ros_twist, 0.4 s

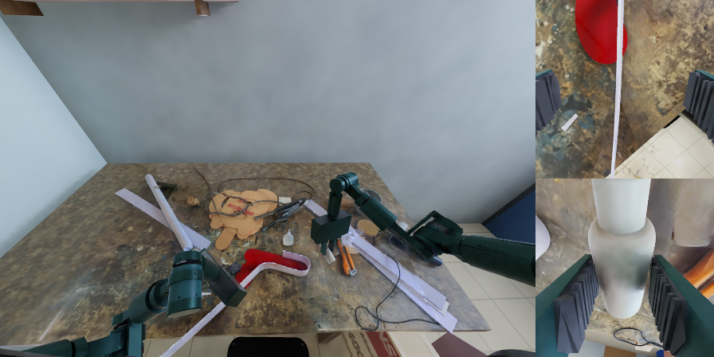R 419 -240 71, -28 -2 -96, 39 -92 -9, 32. L 267 115 134, 18 -15 -97, -68 -74 -1, 80. Base. Camera 55 1 775, 75 1 -66, 1 -100 0

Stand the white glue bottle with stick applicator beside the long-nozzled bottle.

right_twist: {linear: {x: 0.024, y: 0.027, z: 0.032}, angular: {x: 0.73, y: -0.63, z: 0.52}}
right_gripper: {position: 0.026}
left_twist: {linear: {x: 0.000, y: 0.000, z: 0.000}, angular: {x: 0.00, y: 0.00, z: 0.00}}
left_gripper: {position: 0.080}
cmd_vel: {linear: {x: 0.000, y: 0.000}, angular: {z: 0.000}}
